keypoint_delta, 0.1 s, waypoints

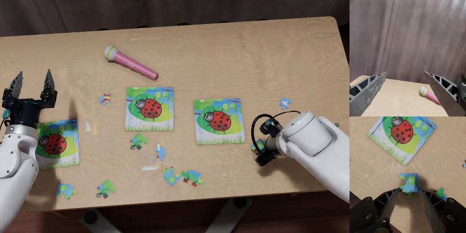R 259 1046 316, -15 97 17, 76 0 65, 39. L -369 897 480, 5 -2 100, 96 -26 -5, 83. Camera 1091, 0 93 37, 100 0 0

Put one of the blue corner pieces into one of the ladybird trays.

R474493530506501511508500495
